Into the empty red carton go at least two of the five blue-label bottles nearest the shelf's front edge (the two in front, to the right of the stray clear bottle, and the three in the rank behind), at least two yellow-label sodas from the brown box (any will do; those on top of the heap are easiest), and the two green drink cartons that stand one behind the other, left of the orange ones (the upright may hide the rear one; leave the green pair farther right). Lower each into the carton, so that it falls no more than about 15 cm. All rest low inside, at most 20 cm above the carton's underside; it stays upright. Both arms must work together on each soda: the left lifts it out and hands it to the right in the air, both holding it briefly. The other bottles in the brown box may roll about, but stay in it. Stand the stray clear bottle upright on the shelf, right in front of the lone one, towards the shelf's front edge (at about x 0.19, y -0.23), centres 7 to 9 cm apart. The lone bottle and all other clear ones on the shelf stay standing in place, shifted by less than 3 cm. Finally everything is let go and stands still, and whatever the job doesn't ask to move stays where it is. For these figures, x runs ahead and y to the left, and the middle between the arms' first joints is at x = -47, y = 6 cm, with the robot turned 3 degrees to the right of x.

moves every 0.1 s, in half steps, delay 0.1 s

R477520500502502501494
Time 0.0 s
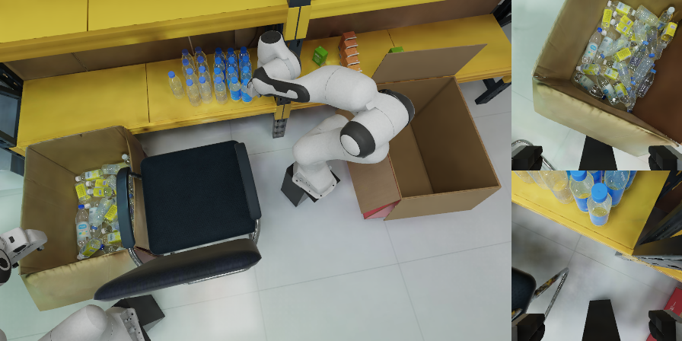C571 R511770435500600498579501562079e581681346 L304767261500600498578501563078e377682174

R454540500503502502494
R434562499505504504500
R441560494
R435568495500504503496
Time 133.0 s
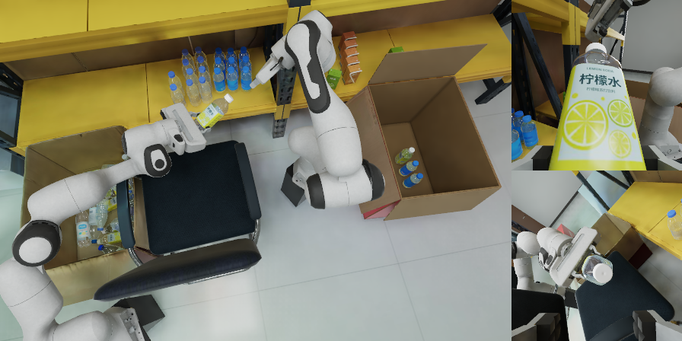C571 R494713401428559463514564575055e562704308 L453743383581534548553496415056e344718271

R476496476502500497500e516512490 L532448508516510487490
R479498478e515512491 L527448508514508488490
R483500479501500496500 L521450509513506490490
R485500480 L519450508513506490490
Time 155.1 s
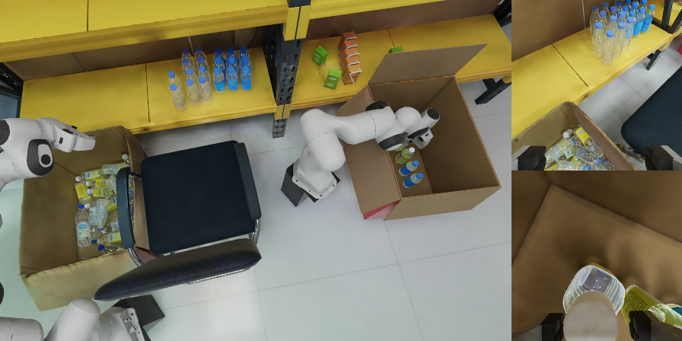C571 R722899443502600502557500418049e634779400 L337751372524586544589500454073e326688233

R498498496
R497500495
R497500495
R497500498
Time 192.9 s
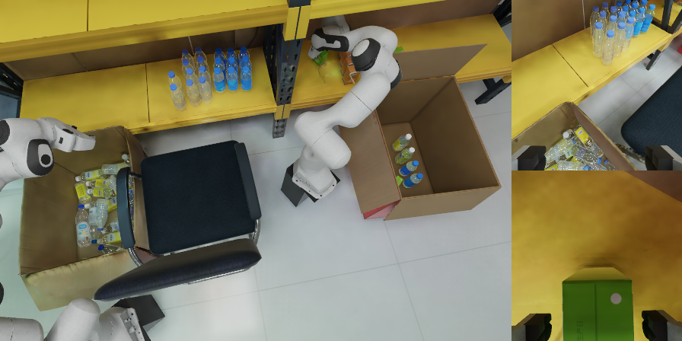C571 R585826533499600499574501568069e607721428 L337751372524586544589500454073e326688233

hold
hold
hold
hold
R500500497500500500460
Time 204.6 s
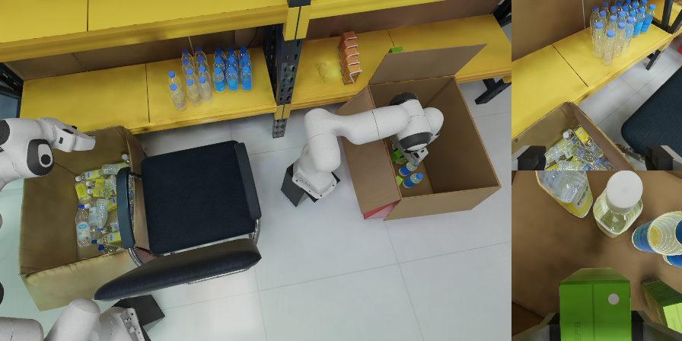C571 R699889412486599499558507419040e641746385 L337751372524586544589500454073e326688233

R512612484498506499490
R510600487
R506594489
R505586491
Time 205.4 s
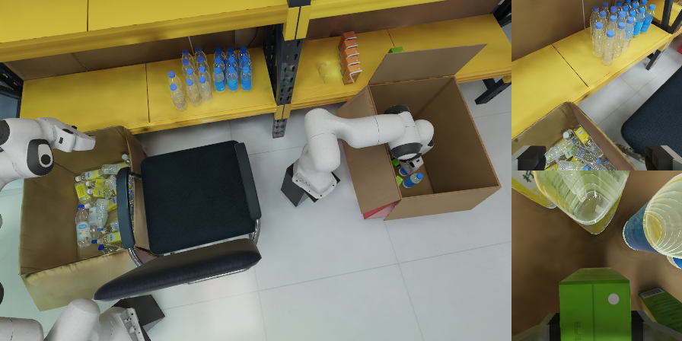C571 R703906407487599498554505416040e641764384 L337751372524586544589500454073e326688233

R496554499
R493550499
R491550498499498504490
R491550498
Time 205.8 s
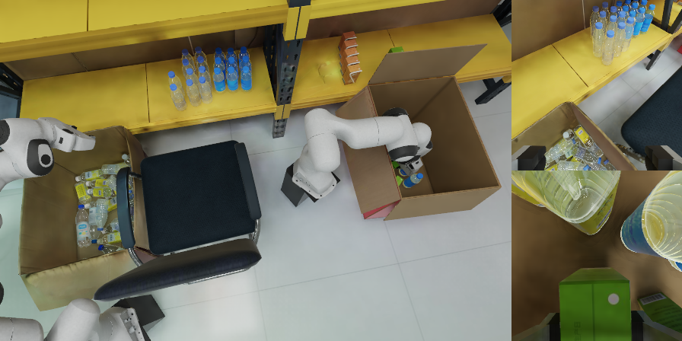C571 R704910405488599499554505416040e641768383 L337751372524586544589500454073e326688233

R490544500
R489540501
R488534503
R486530504e493528512
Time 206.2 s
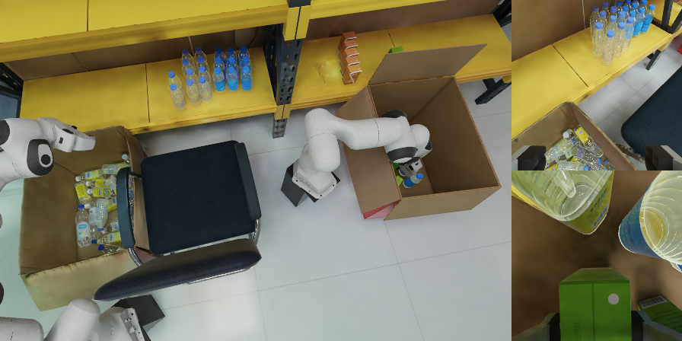C571 R704912405488599499554505416040e641771383 L337751372524586544589500454073e326688233

R486528504e493526512
R485528506
R487526507
R491520508
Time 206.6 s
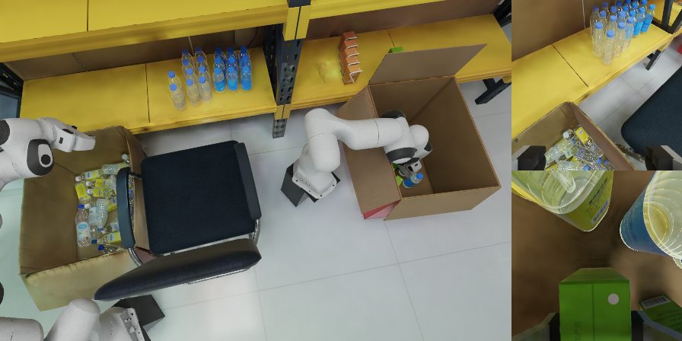C571 R703914405486599499554507416040e640772383 L337751372524586544589500454073e326688233

R496512505
hold
R504496498
R502494497
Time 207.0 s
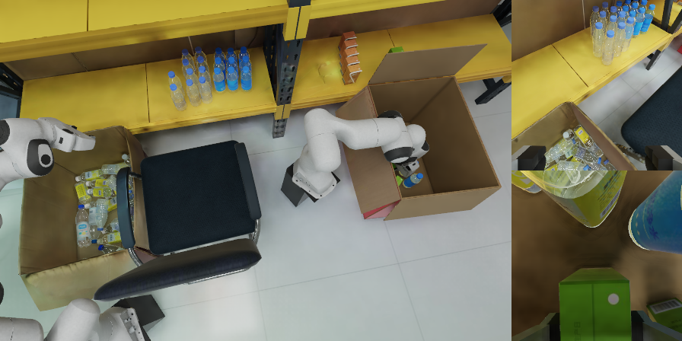C571 R702917406486599498555506417040e639775384 L337751372524586544589500454073e326688233

R500494497
R497496498
R496496499
R496496499
R496496499
R496496499
R496496499
R496496499502500501524
R496496499502500501524
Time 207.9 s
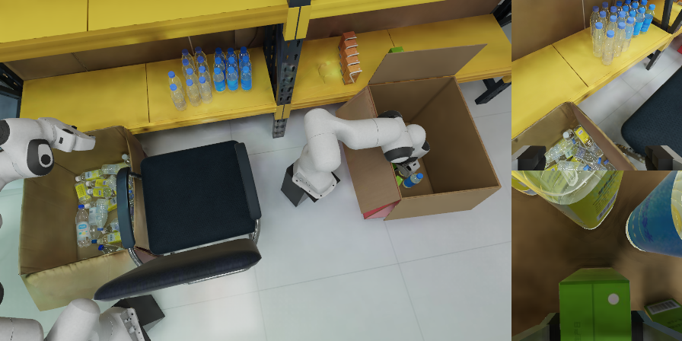C571 R703916405486599498555506417040e639775384 L337751372524586544589500454073e326688233

R498496499502500501524
R498496499502500501506
R497496500
R496498499
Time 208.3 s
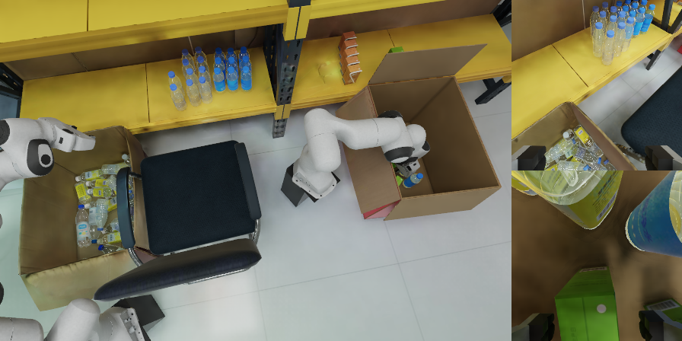C571 R703916405486599498555506417064e639775384 L337751372524586544589500454073e326688233

hold
R502470504
R508440503
R513394506501500498500
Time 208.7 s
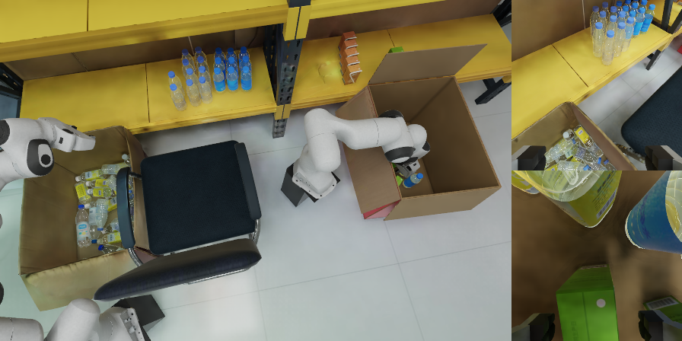C571 R703915405486599498555506417063e640772384 L337751372524586544589500454073e326688233

R516360505
R513338506501500496500
R508328503
R500328503500502497500
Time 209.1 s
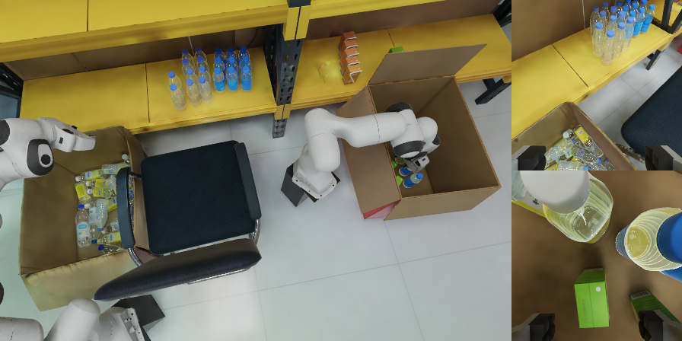C571 R707896406488599499556506417063e641756383 L337751372524586544589500454073e326688233

R498332503500502497500
R498338503499504494500
R500340503499504494500e458364502
R502342504499504494500e452372503
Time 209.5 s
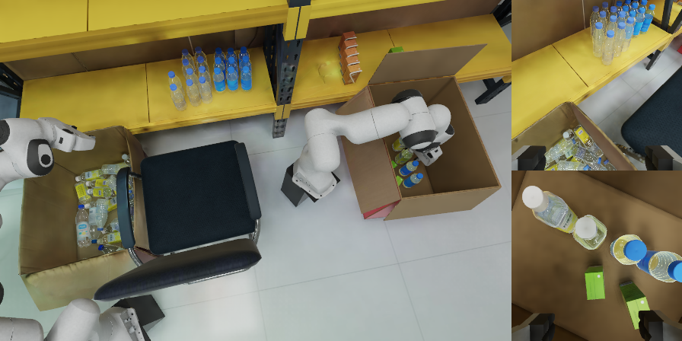C571 R709871407490600499557505418063e639734382 L337751372524586544589500454073e326688233

R505340507499504494500
R508340509499502492500
R510340510499500492500
R511342512500500490500
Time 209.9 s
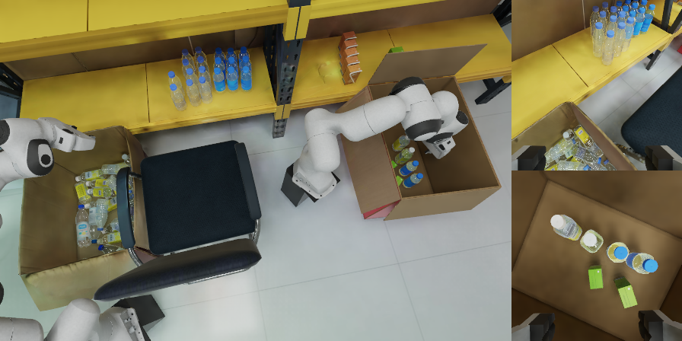C571 R711846407493600500556503417063e631716381 L337751372524586544589500454073e326688233

R513342510502500491500
R514342511502502491500
R515342510502502491500
R512390507501502493500
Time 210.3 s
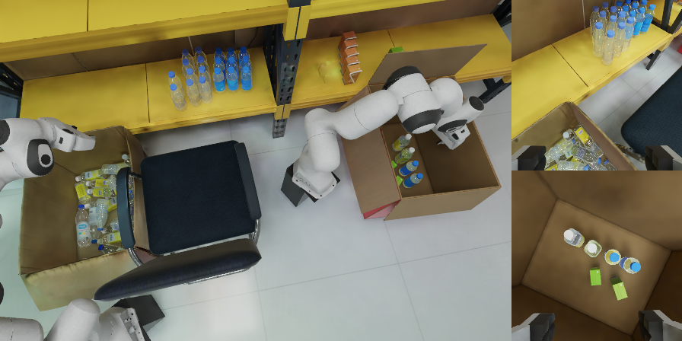C571 R712822409497600500556501417063e621702381 L337751372524586544589500454073e326688233

R510440503e473474504
R509484502
R510506503
R513510503
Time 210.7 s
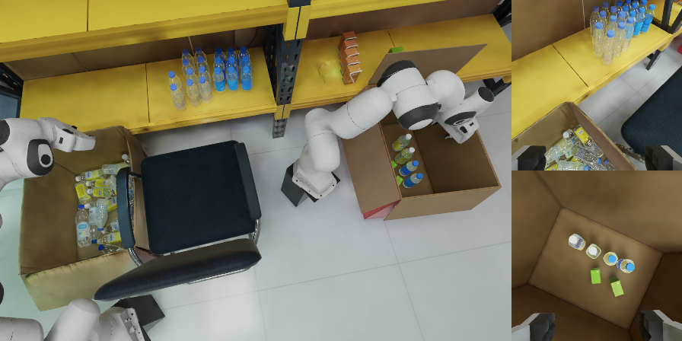C571 R712810409499600500556501417063e615696380 L337751372524586544589500454073e326688233

R519506505
R519504508
R519504508
R519504508
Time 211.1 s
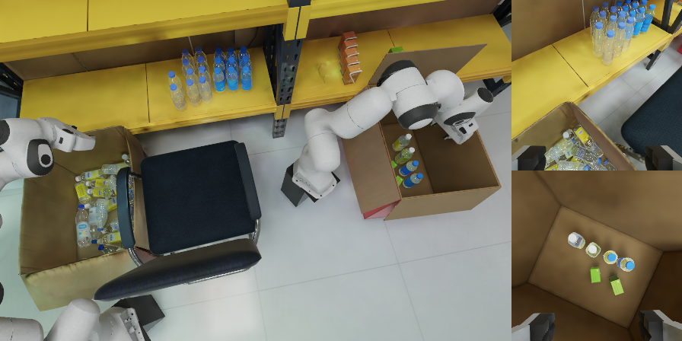C571 R712810409499600500556501417063e615696380 L337751372524586544589500454073e326688233

R516506505
R512508502
R507506501
R503504500
